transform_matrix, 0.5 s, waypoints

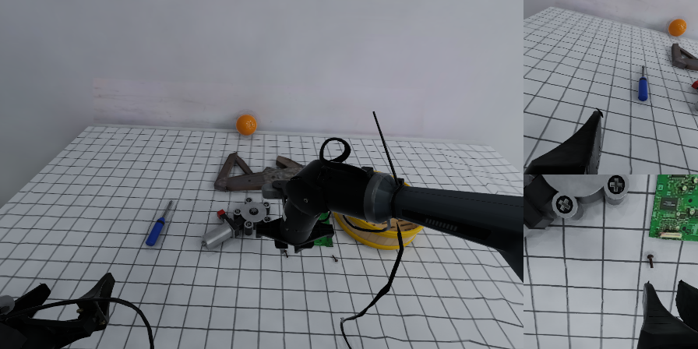R 292 -44 62, 13 1 -99, 3 -100 0, 21. L 173 307 123, 94 4 -35, 11 -98 18, 100. Camera 23 30 512, 74 -2 -68, 1 -100 4
right matrix: 0.991 0.033 0.130 0.292 0.032 -0.999 0.006 -0.044 0.130 -0.002 -0.991 0.062; gripper: 0.021
left matrix: 0.337 0.109 0.935 0.173 0.205 -0.978 0.040 0.307 0.919 0.178 -0.351 0.123; gripper: 0.100

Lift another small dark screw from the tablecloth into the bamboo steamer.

right matrix: 0.993 0.033 0.117 0.305 0.035 -0.999 -0.020 -0.042 0.116 0.024 -0.993 0.009; gripper: 0.022
